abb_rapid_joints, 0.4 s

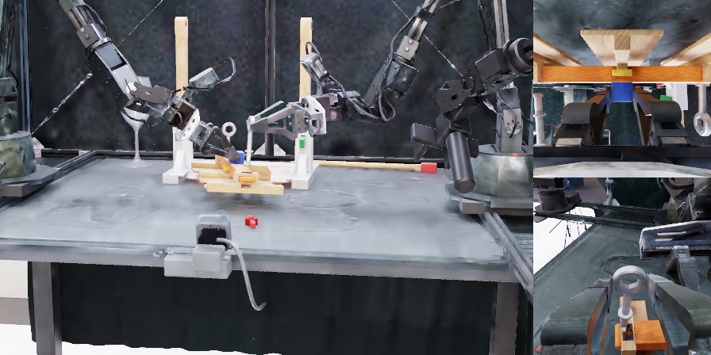R joints -3 8 56 -25 -62 9, -59 -30 154, -33 94 -9, 94 34 3, 26. L joints -8 10 47 -51 -33 31, 27 23 84, 30 -81 -51, 94 34 1, 24. Camera -1398 -212 321, 97 12 -19, 12 -99 1
T_ROB_R: MoveAbsJ [-3.3,7.9,56.0,-25.5,-62.4,8.7], vmax, fine, tool0;
T_ROB_R: g_MoveTo 26.3;
T_ROB_L: MoveAbsJ [-8.2,9.7,46.6,-51.3,-33.2,31.2], vmax, fine, tool0;
T_ROB_L: g_MoveTo 23.9;

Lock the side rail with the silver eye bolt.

T_ROB_R: MoveAbsJ [-2.7,8.9,56.3,-23.6,-63.3,3.6], vmax, fine, tool0;
T_ROB_R: g_MoveTo 0.0;
T_ROB_L: g_MoveTo 0.0;
